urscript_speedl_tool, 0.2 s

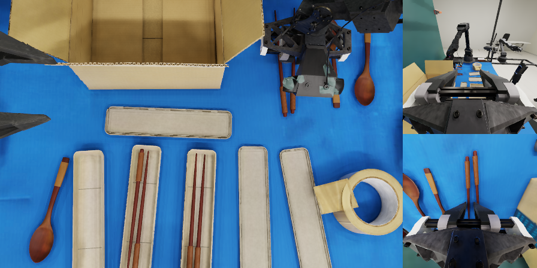R 191 669 294, 0 100 0, -100 0 7, 15. L -166 383 134, 100 1 -2, -2 -3 -100, 61. Camera 681, 2 98 21, 100 -2 0

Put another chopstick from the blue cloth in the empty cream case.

speedl(in_tool([0.000, 0.000, -0.002, 0.02, 0.02, 0.00]), a=5) # right
rq_move(255) # right
speedl(in_tool([0.000, 0.000, 0.000, 0.00, 0.00, 0.00]), a=5) # left
rq_move(0) # left
